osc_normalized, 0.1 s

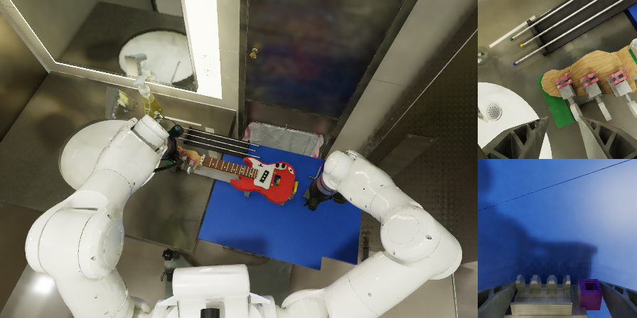R 400 -334 29, 6 8 -100, -84 55 -1, 58. L 524 166 171, 37 -3 -93, -65 -72 -24, 28. Camera 40 -39 1083, 44 -2 -90, -2 -100 1

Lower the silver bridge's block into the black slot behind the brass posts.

[-0.006, 0.001, 0.002, -0.002, -0.004, -0.116, 0.61, 0.000, 0.000, 0.000, 0.000, 0.000, 0.000, 0.33]
